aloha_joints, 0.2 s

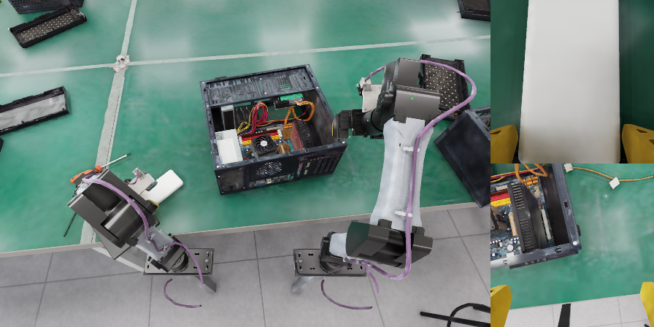R joints -13 77 98 -84 -7 -12, 273 -275 302, 46 1 -89, 1 -100 -1, 93. L joints 54 89 42 -45 33 99, 202 358 29, 43 -33 -84, -69 -72 -7, 73. Camera -164 1 876, 50 3 -86, 1 -100 -3
[0.947, 1.547, 0.740, -0.786, 0.574, 1.736, 0.79, -0.233, 1.345, 1.711, -1.467, -0.115, -0.209, 1.00]

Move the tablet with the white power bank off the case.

[0.950, 1.467, 0.793, -0.894, 0.563, 1.691, 0.35, -0.233, 1.345, 1.711, -1.467, -0.115, -0.209, 1.00]
